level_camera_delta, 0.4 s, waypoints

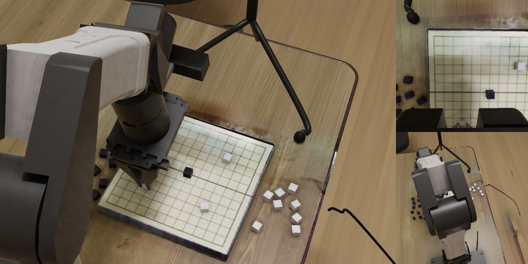R -70 657 416, 9 97 21, 93 0 -37, 8. Camera 697, 0 80 60, 100 0 0

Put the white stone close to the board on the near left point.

R500508503501500500496
